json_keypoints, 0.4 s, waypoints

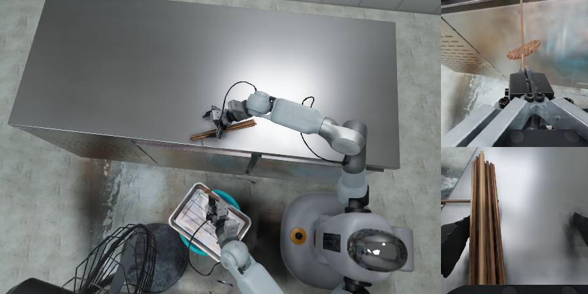R 685 -426 805, 74 20 -64, 26 -96 0, 92. L 623 -122 805, 42 -68 -60, -91 -25 -34, 2. Camera 560 -28 2072, 3 -24 -97, -99 -12 0
{"right": {"points": [596.4, -450.3, 881.6, 670.4, -371.8, 804.7, 700.1, -480.0, 804.8]}, "left": {"points": [573.4, -40.1, 877.4, 613.7, -124.4, 801.4, 633.2, -119.0, 808.8]}}

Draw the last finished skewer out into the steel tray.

{"left": {"points": [531.7, 28.6, 855.4, 579.3, -50.7, 778.3, 597.0, -43.6, 784.6]}}
